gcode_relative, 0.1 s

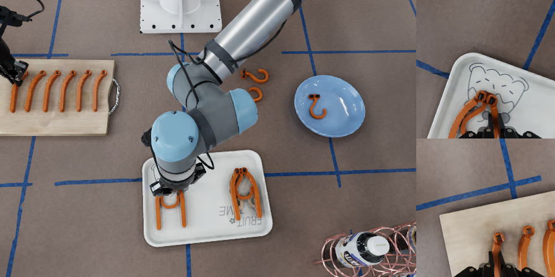R 307 -457 33, 0 0 -100, 27 96 0, 11. L 629 -23 22, 0 1 -100, -38 93 1, 11. Camera 857 -12 814, -41 8 -91, 7 100 6

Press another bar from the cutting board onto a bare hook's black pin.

T1 G91 G1 X0.3 Y1.4 Z9.5 A0.0 B0.0 C-0.9 S0.1
T2 G91 G1 X0.0 Y0.0 Z0.0 A0.0 B0.0 C0.0 S0.0
